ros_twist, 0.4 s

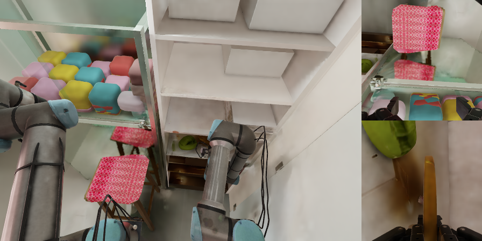R 660 -269 -212, 83 -15 -54, 53 -10 84, 19. L 379 471 402, 44 -1 -90, 2 100 0, 87. Camera -52 6 917, 64 -1 -77, 1 -100 2

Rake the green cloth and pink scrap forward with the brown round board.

right_twist: {linear: {x: -0.160, y: 0.050, z: 0.000}, angular: {x: 0.00, y: 0.00, z: 0.00}}
right_gripper: {position: 0.000}
left_twist: {linear: {x: 0.000, y: 0.000, z: 0.000}, angular: {x: 0.00, y: 0.00, z: 0.00}}
left_gripper: {position: 0.087}
